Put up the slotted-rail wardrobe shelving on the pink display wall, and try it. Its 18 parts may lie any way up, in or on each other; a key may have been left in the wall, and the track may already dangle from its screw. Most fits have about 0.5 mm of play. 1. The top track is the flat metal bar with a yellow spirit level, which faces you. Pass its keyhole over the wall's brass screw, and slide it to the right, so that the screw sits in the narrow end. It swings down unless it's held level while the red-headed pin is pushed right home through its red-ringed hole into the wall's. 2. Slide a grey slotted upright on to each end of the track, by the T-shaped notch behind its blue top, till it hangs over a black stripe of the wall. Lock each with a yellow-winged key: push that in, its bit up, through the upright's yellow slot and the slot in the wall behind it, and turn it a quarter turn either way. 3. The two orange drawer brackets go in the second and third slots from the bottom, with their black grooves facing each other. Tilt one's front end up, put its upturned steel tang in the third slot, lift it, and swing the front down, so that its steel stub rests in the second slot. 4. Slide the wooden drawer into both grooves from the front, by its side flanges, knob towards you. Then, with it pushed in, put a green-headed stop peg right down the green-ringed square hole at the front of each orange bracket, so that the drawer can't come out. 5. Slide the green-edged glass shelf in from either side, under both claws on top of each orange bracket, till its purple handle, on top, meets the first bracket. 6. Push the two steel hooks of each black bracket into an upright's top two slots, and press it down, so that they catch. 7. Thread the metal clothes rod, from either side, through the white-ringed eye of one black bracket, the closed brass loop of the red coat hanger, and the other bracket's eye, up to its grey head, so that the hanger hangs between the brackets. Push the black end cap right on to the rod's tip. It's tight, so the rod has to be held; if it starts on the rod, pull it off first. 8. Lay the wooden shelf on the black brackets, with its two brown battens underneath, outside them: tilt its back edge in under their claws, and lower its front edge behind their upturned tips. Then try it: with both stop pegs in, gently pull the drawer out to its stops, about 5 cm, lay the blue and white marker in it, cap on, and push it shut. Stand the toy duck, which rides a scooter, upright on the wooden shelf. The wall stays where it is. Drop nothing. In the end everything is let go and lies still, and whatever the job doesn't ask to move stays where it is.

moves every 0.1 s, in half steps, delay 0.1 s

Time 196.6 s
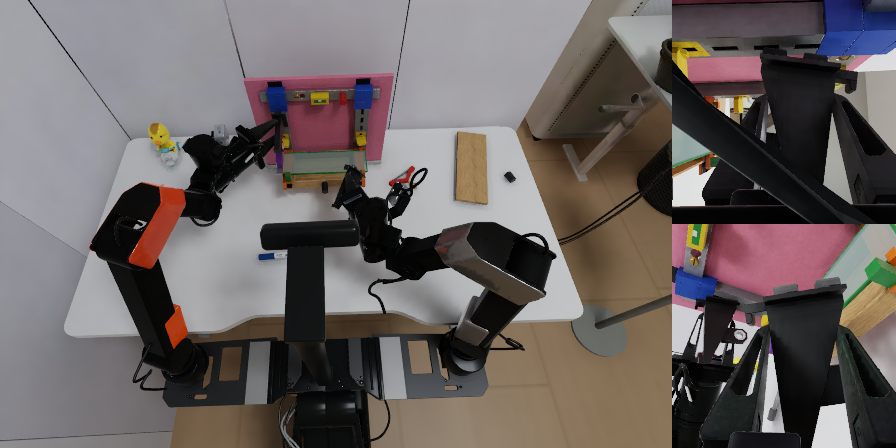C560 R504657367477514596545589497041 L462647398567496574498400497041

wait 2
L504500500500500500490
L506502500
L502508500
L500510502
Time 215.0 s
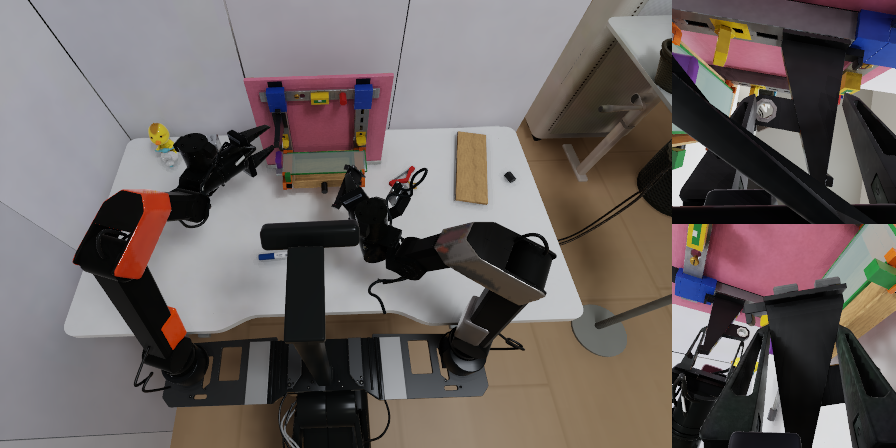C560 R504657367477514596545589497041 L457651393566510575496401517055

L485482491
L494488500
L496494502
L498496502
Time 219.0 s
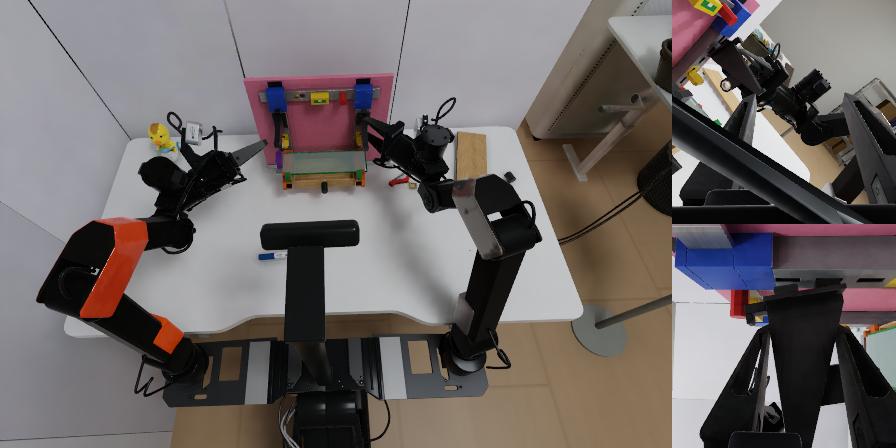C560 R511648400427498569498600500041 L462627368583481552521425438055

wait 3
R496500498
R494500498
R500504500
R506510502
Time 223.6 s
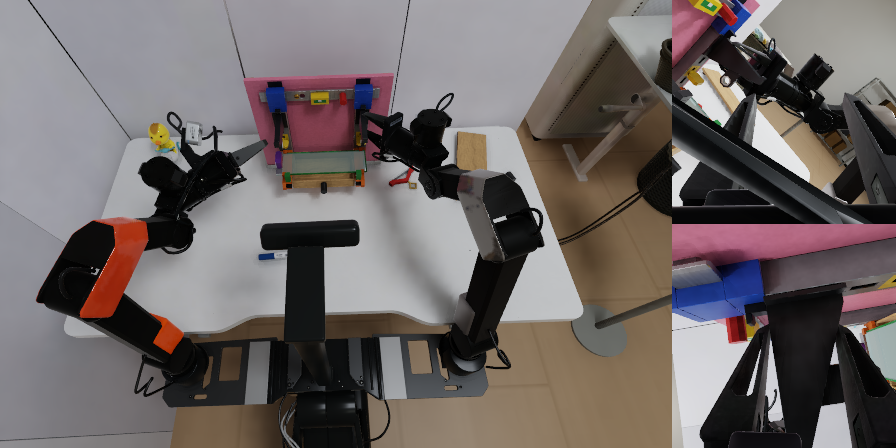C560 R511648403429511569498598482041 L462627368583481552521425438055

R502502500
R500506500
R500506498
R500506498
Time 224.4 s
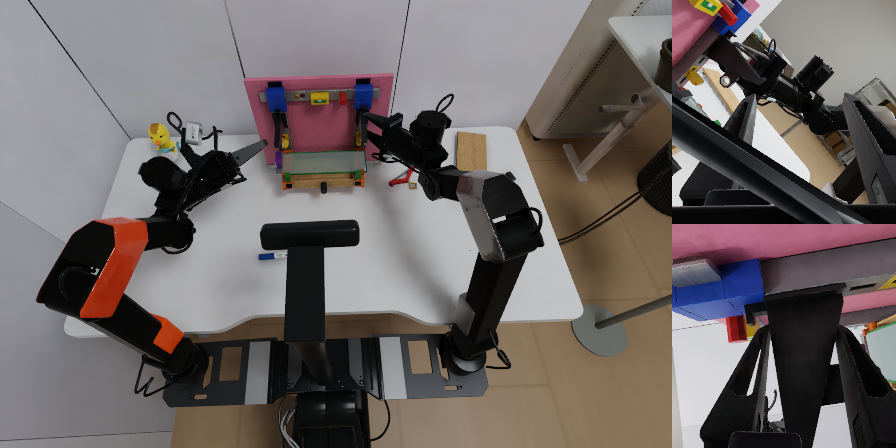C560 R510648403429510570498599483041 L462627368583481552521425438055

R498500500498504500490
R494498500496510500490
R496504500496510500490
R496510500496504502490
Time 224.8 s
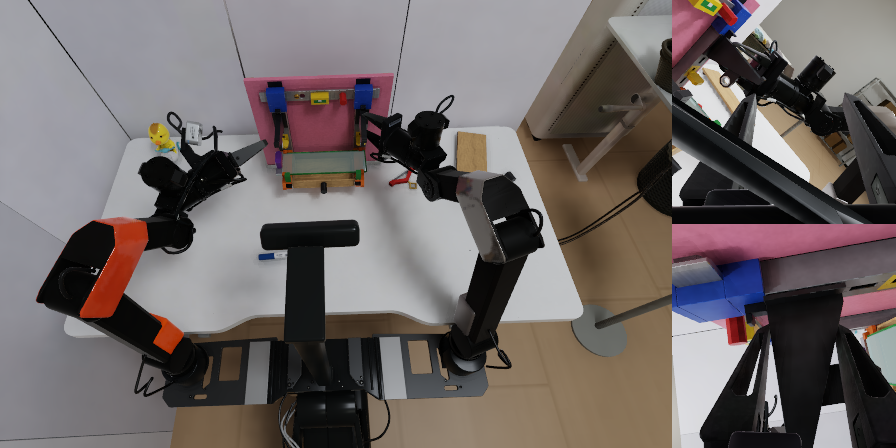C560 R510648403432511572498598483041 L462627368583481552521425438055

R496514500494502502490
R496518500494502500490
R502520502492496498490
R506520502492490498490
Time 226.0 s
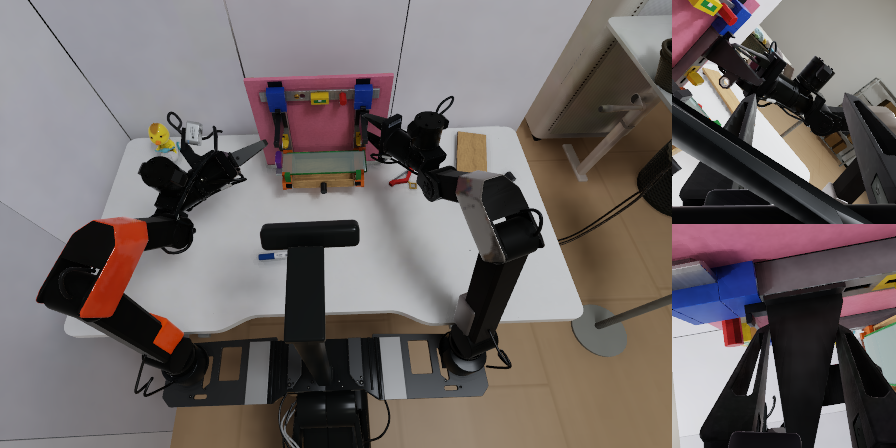C560 R511649403431512571499598482041 L462627368583481552521425438055

R498518500494498498490
R492518500498508502490
R496506498502506502490
R500496498504500502490
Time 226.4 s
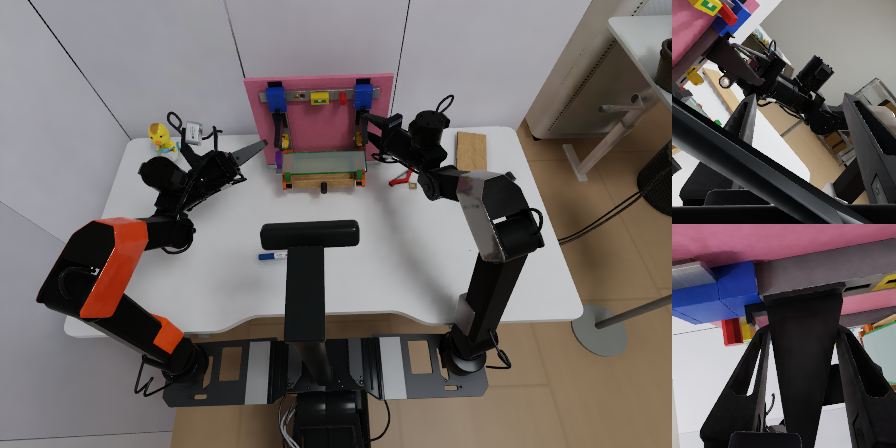C560 R511649403431512571499598482041 L462627368583481552521425438055

hold
hold
hold
hold
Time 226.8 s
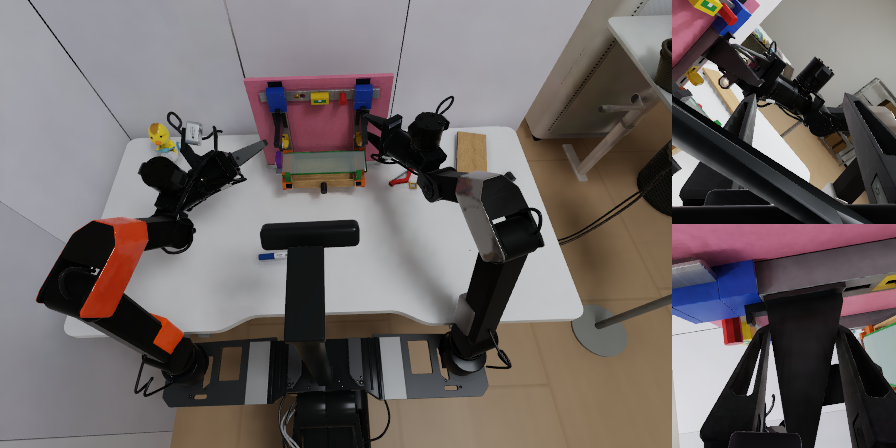C560 R511649403431511572498599483041 L462627368583481552521425438055

hold
hold
R500498500500498500516
R502498500500500500516
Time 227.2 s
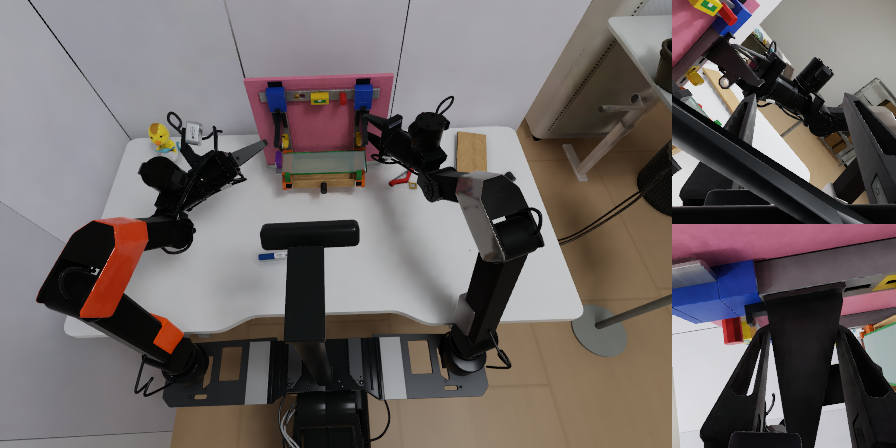C560 R511649402430511571498599483042 L462627368583481552521425438055

R521496481502500500512
R541494460
R549490455
R545486459
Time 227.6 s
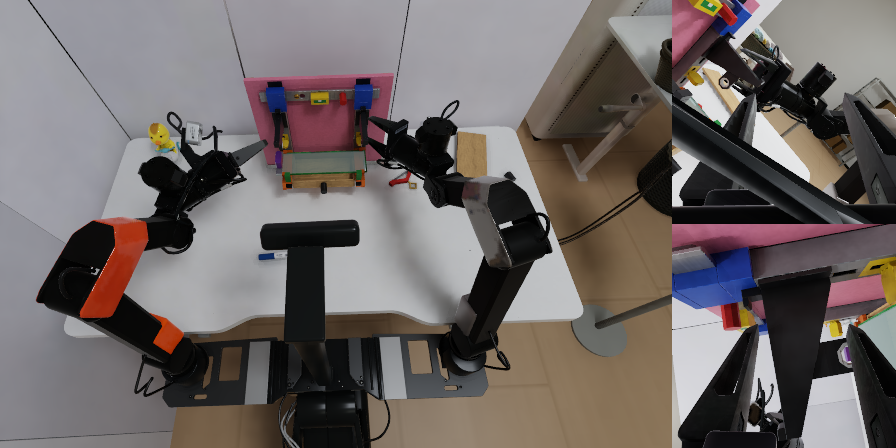C560 R515649398430511570498598482055 L462627368583481552521425438055

R526494476
R513498491
hold
hold
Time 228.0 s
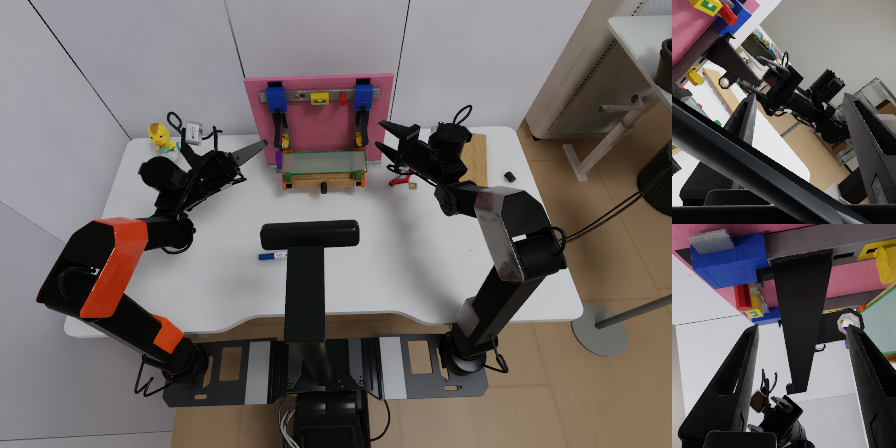C560 R519648394430511571498599483055 L462627368583481552521425438055

hold
hold
R514518503484504495482 L488518507482494497485
R524534505470506492482 L473536516464490496485
R541556519453512487489 L452562527440480492491
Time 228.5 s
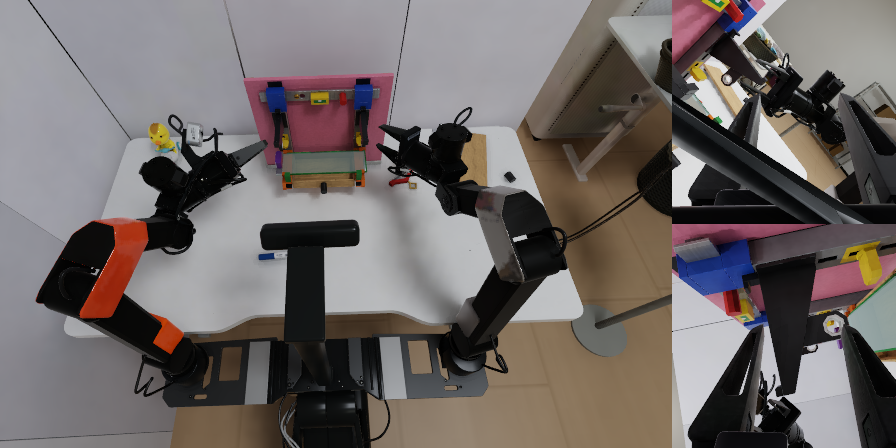C560 R521653394432521570501596472039 L461632369582486556521417448042

R552566527443514486500 L436572536429472490500
R562580536433516486500 L425582547423468485500
R566592540427518487500 L418582559423464485500
R568590530425518489500 L410582563425460483500
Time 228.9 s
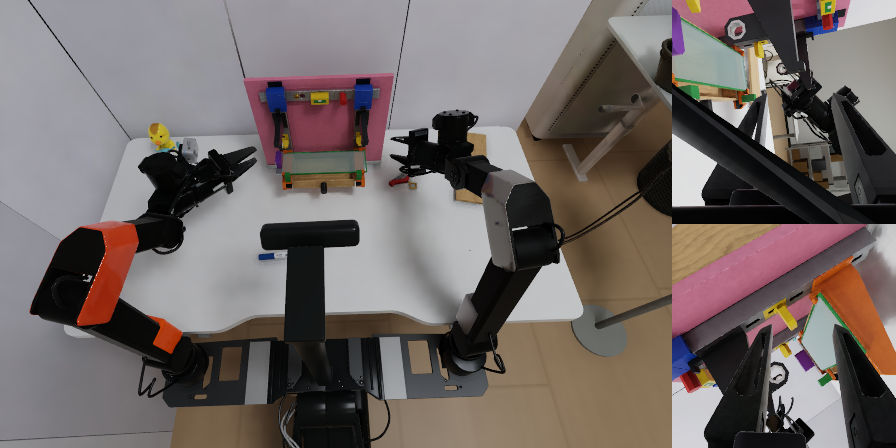C560 R531666398441552561505579438038 L451645376572510569519402495041

R569586518424516491500 L404588560425458481500
R570574496428516496500 L399590552427456479500
R569566482428518498500 L393590543427452479500
R560548472438516498500 L390586529427450477500
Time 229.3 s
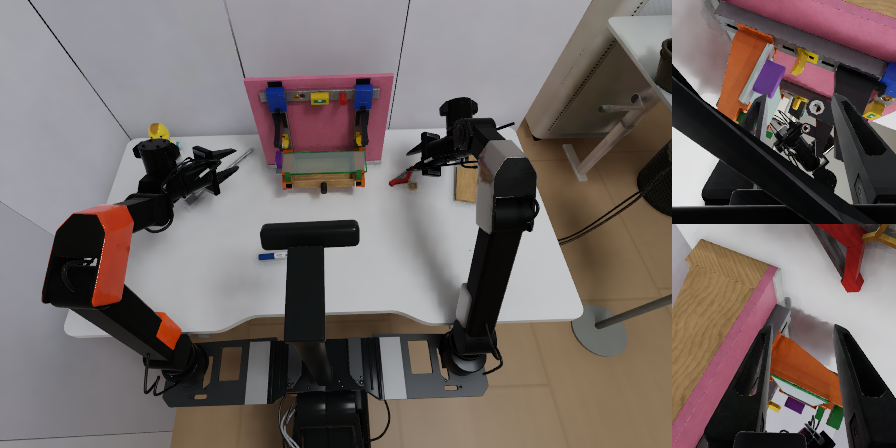C560 R546685397450582527498530405038 L431664387553543573495415553041

R550534471448514501500 L391584519429448476500
R536520474462510502500 L392578503431446476500
R525510482474508500500 L392576491433446478500
R511504491488504499500 L399568478435444478500
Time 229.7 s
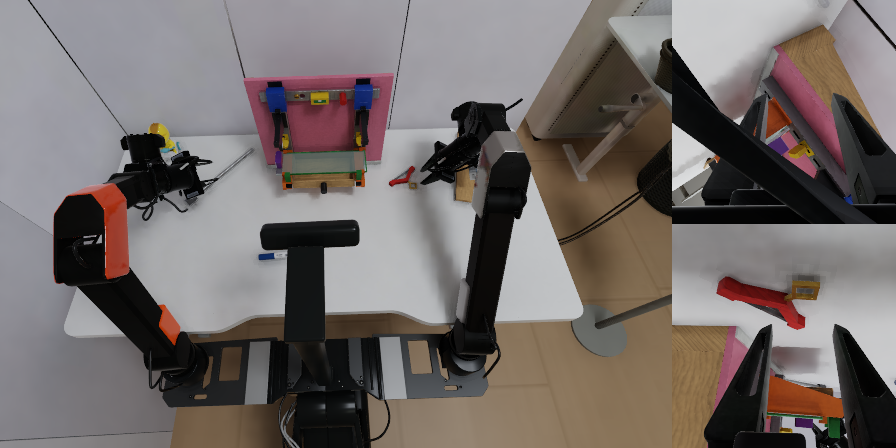C560 R553690392451587508491504400038 L415677387540566564464447577041

R504500498 L402562470435442476500
L418550465445450479500
L428540465453456483500
L448528473467468488500
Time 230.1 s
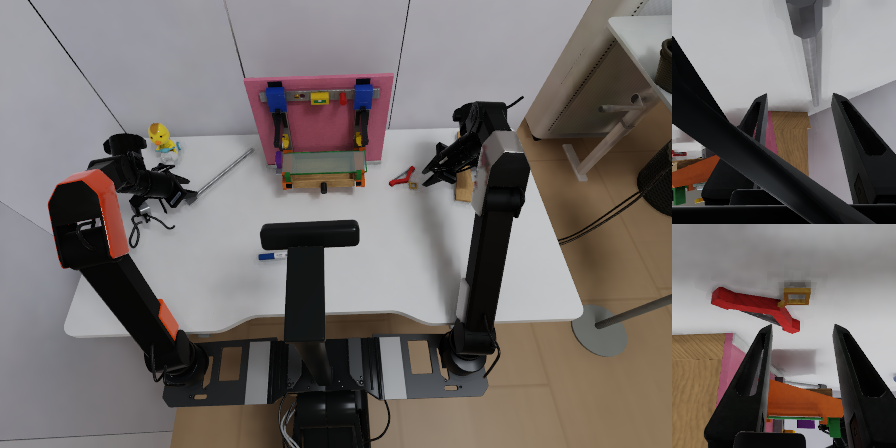C560 R553690391451587505491501400038 L399687381532583546432487572041

L461518480476478493500
L479510491488488497500
L488504497496494500500
L496502502
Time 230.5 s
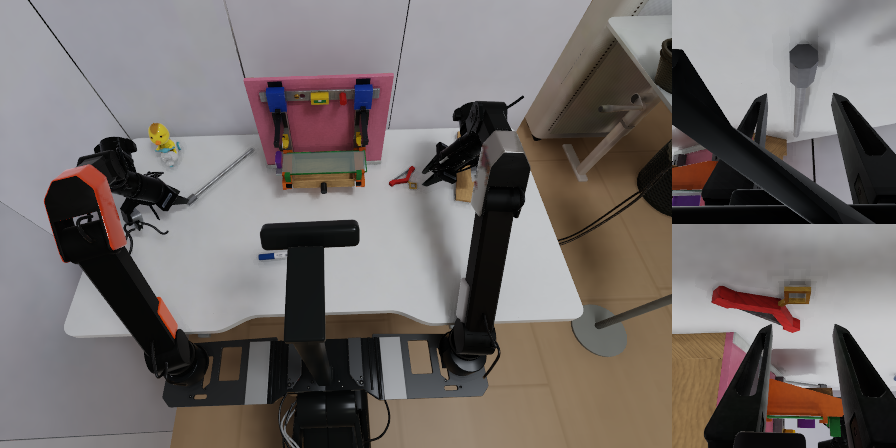C560 R553690391451587505491501400038 L394690378531587538423500564041

L496500500
hold
L496498500
hold
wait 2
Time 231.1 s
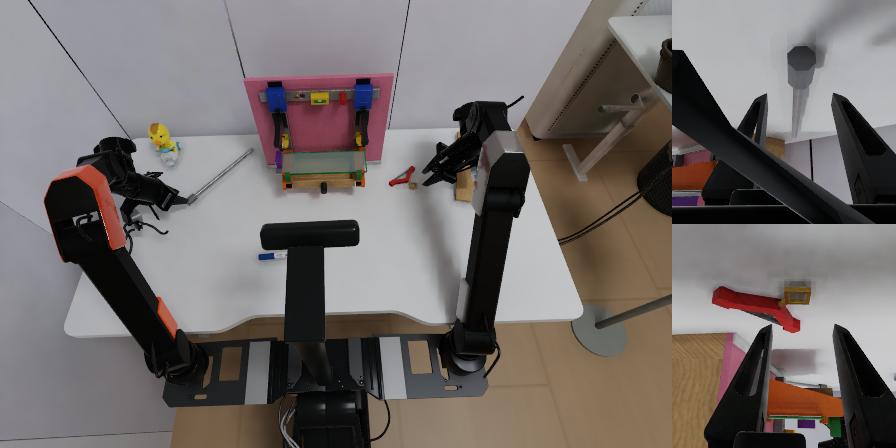C560 R553690392451587505490501400038 L393691378531587538422500563041

hold
R490516503498498502500 L503520508
R480532507498496504500 L507538514500496500500
R476540507 L513548515
R476538501 L519548513
R478530499 L515530509498502500493
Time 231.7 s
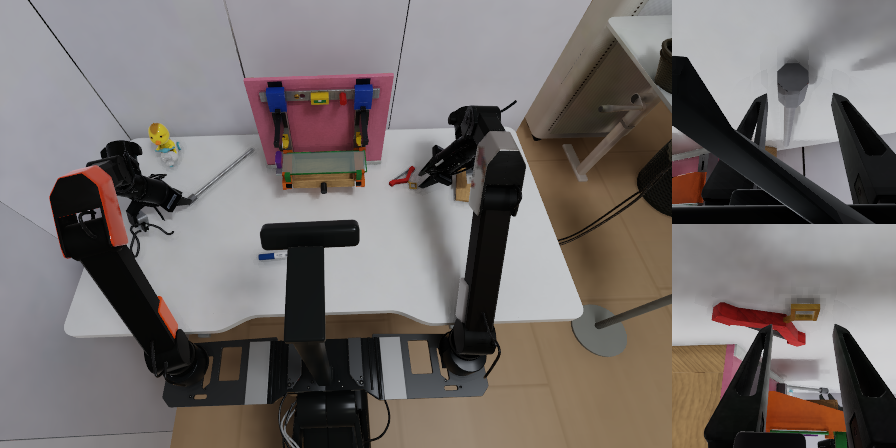C560 R552695393451587504491500400038 L393696380529587540420499560041

R480526499 L510516503498502500493
R486516499500498502495 L504506500498502500488
R492506498500498502495 L504502500500502500492
R496502500500500502492 L504502500500502500495
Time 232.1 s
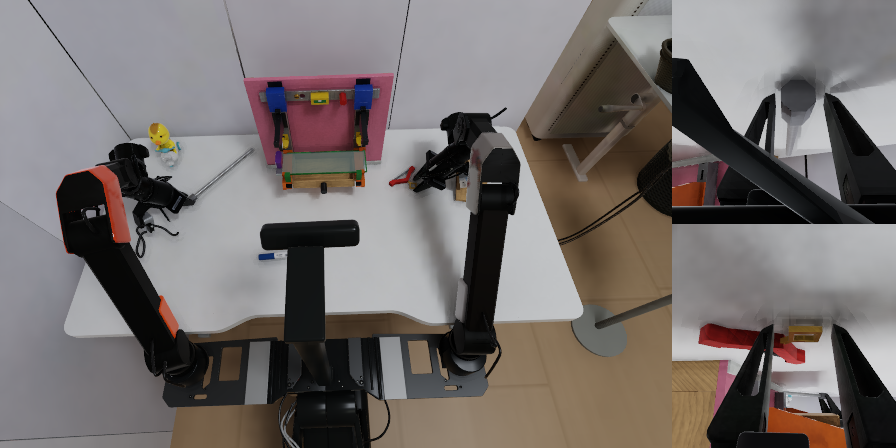C560 R549700393450587504491499400035 L395699381529587539421500561029

R496500500500500502495
R496500500500500500478 L502500500500500500480
R496500500502498500480 L500500500500500500481
R498500500502498500488 L500500500500500500490
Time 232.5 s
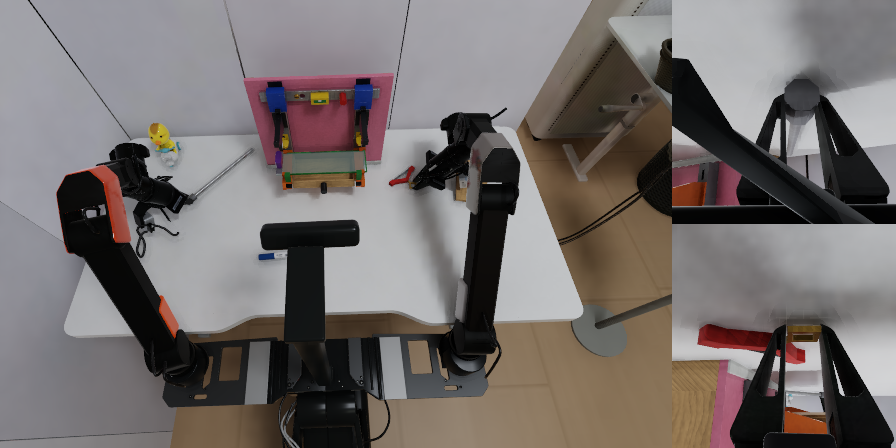C560 R549700393450586504491499400020 L395699381529587539421500561018

R498500498500500500490 L500500500500500500490
R498500498500500500490 L500500500500500500490
R498500500500500500490
hold
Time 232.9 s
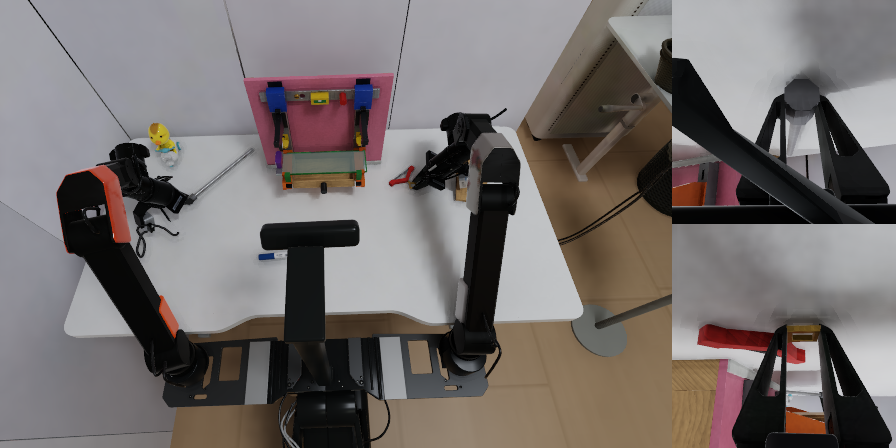C560 R549700393450586504491500400020 L395699381529587539421500561018

hold
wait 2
R502472500 L498470502
R504446500 L496438502502502498490
R496424496508494498490 L486408493528510502490
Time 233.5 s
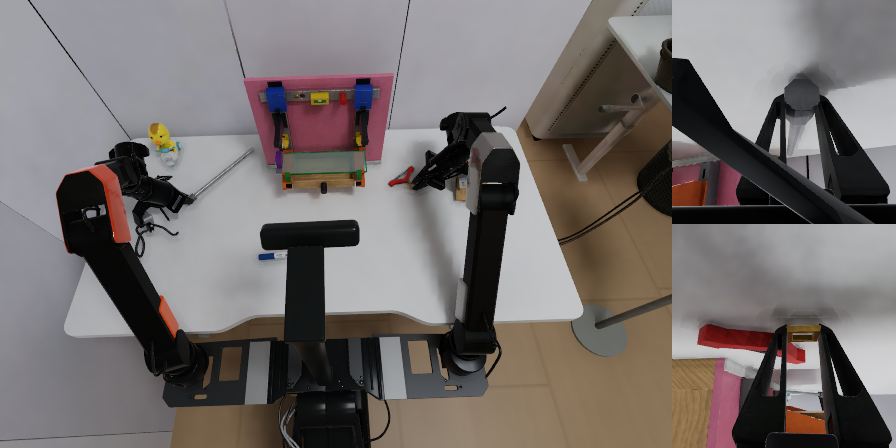C560 R548697392450586502491498400020 L395697380530588537421501561018

R489416491514488499490 L477390485554516503490
R472400464526470496490 L469388456573520511490
R457384445538456494490 L468388438587524519490
R451374421547448493490 L475402448588526533490
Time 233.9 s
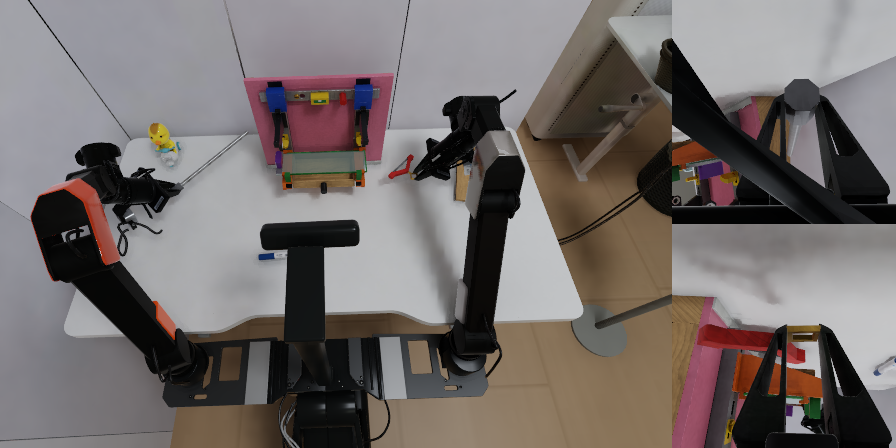C560 R545681388451587506506510401020 L392680377535571561432475569018

R456380409547446493490 L480414469588524541490
R459404417549442491490 L489424509583524547490
R456422429553436489490 L492436536577524549490
R449448457555434487490 L502444562573526547490
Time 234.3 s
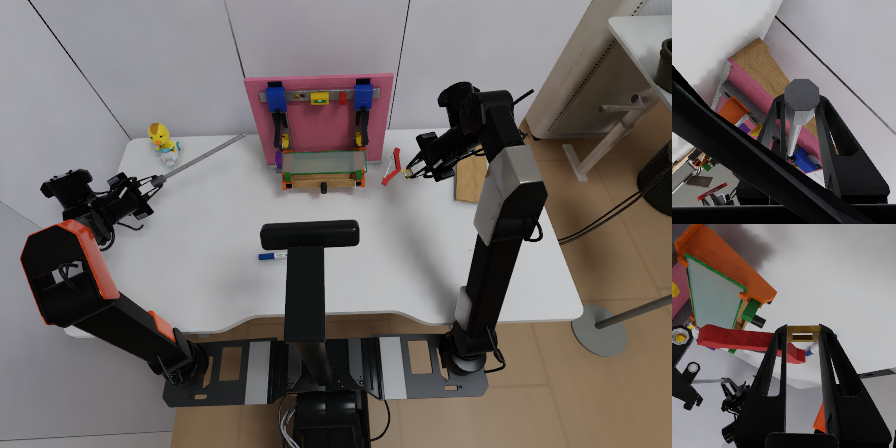C560 R537660373452586516545540420020 L389664375534537587460422549018

R443464480557432485490 L511456577567526544490
R438478498557432483490 L526474568556522536490
R434482506557434483490 L533484554546520529490
R430478506557436483490 L540498533529514518490
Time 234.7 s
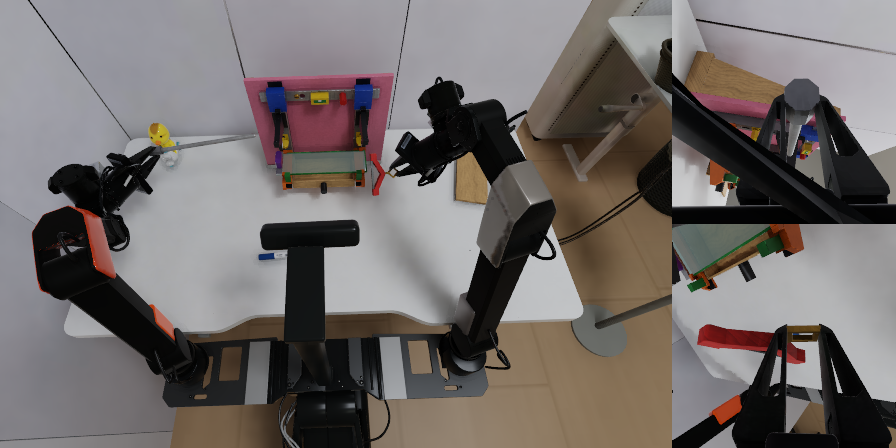C560 R526653370451583527578556471020 L391653387541506591492401510018

R428474502559436484490 L545504519513508509490
R424470497561436486490 L536504508504504502490
R422468493563438486490 L526498502
R421464485563440484490 L516496499
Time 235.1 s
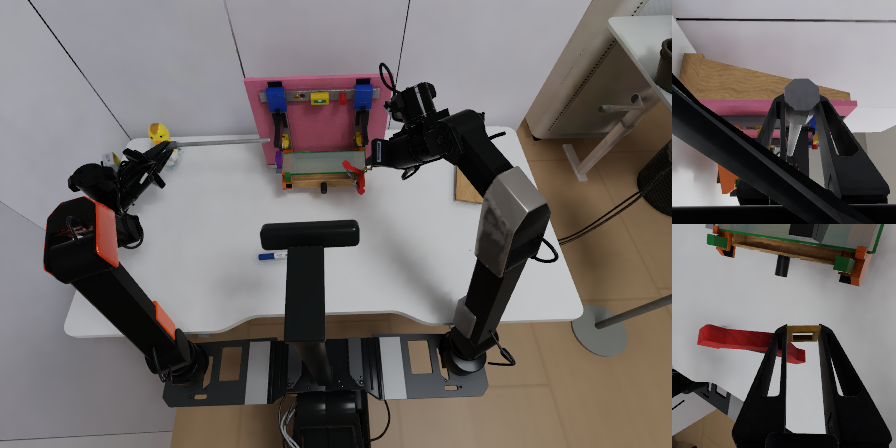C560 R512648371446575537584544532020 L398653391545500589498400501018

R419462481565440484490 L512496499
R417460479567442486490 L508494498
R417460479567444486490 L504496498
R414476493569448486490 L502496500
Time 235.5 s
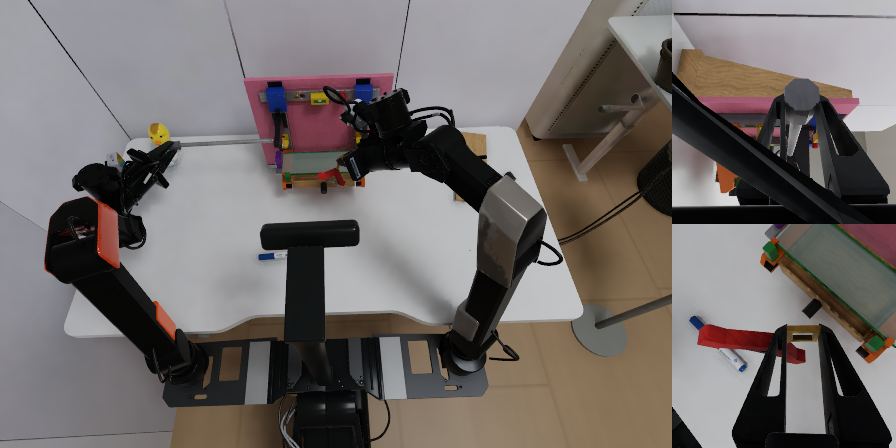C560 R496641368437563545563508577020 L400653391546500589498400501018

R411494511571450486490 L500496500
R419540547569456484490 L500494500
R425580578563462484490 L500496500
R447598585553470485490
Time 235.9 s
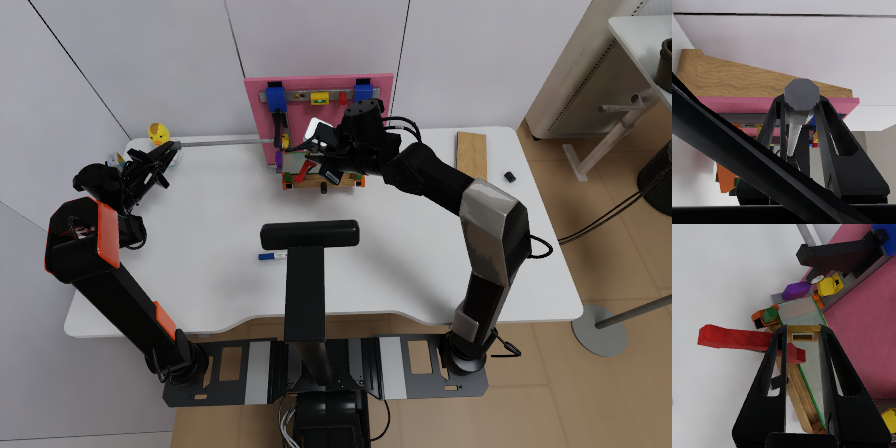C560 R479640372425544550532459585020 L400653390546500589498400501018

R465594578547478487490
R482560563533486492490
R489534551520492495490
R495514546510498499490
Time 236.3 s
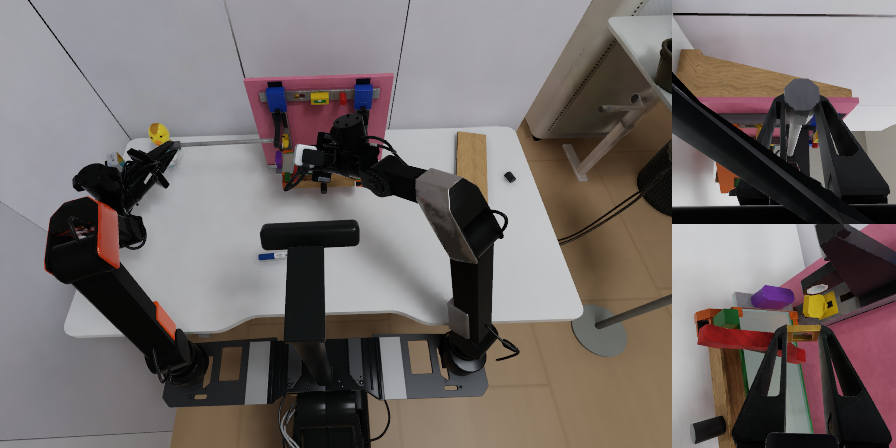C560 R472656386421537549515434574020 L400653390546499589498400500018

R493498542
R496492526
R499494512
hold
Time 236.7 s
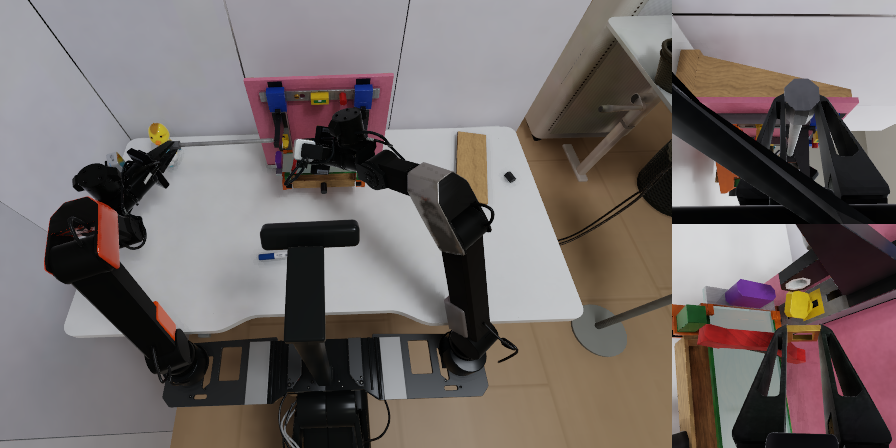C560 R471657392421535550515432572020 L400653390545499589498400500018

R502496502
R502496502
R502496502
hold
hold
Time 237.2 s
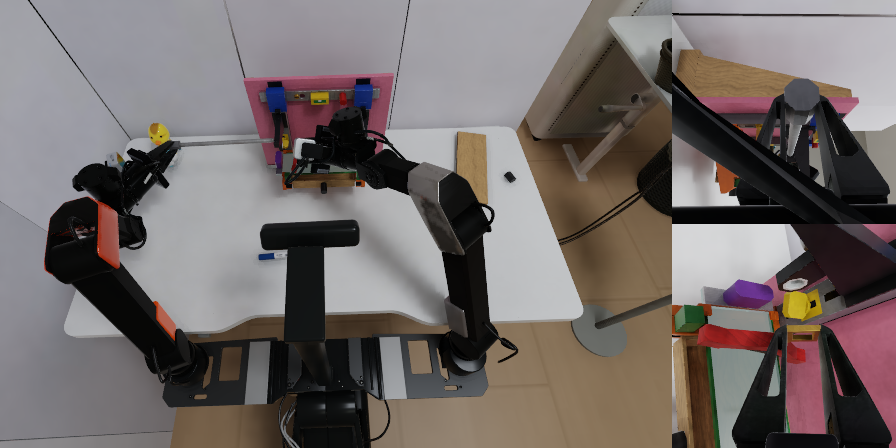C560 R471656392421535550515432571020 L400653390545499589498400500018

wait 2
L500504500
L502508500
L504512500500500502490
L506516500
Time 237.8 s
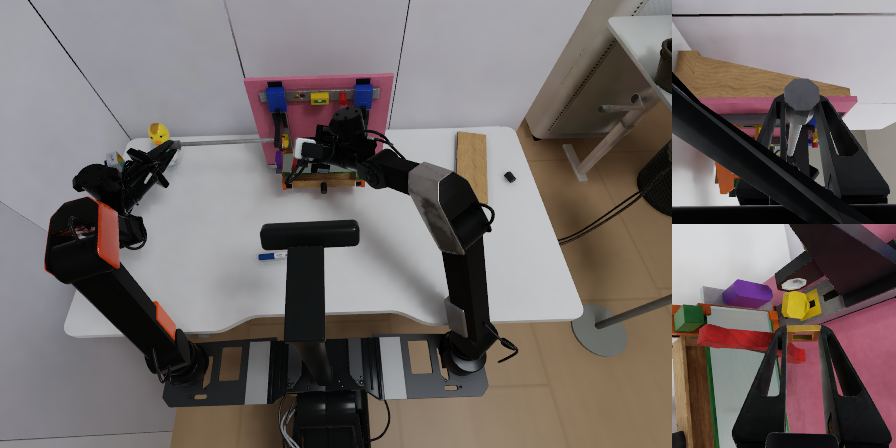C560 R471656392421535550515432571020 L400653390545499589499400499018

L504516498
L504516498500502500490
L504512500
L506510502
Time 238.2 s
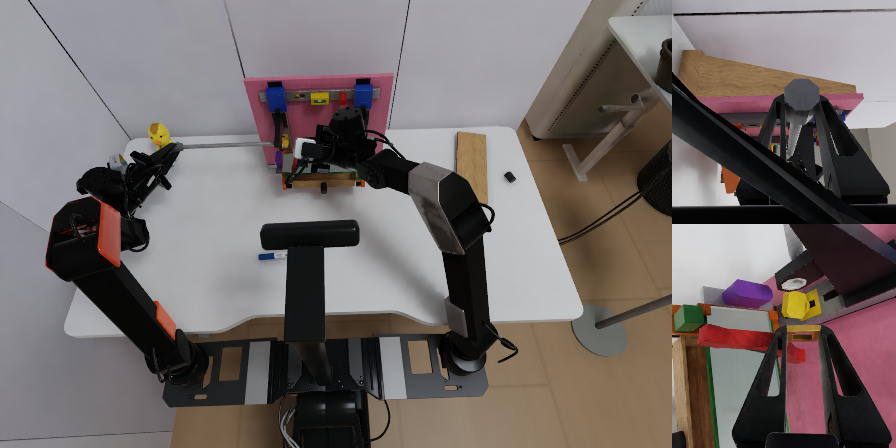C560 R471656392421535550515432571020 L401655390546498589500400498018

L506506502
L506504500
L506504500
L508502500
